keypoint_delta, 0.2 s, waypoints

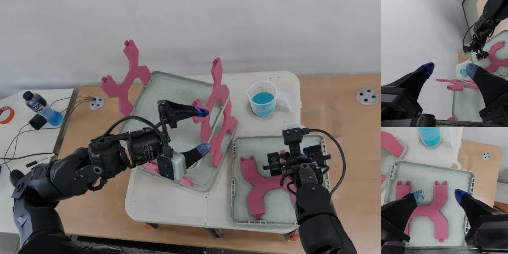R 70 902 383, -6 77 64, 100 0 9, 66. L -105 574 309, 89 32 33, -12 86 -50, 71. Camera 993, -20 86 48, 97 23 0

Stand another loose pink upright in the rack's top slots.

R498523501496501500505500501 L500500500499504498501496502
